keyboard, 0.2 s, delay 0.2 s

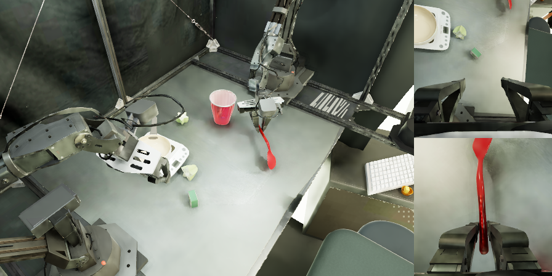R 186 707 725, 9 94 -34, -99 4 -15, 10. L -116 510 381, 41 86 29, 84 -24 -48, 54. Camera 751, 0 72 69, 100 0 0

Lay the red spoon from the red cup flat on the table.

R> f6 k1 x10
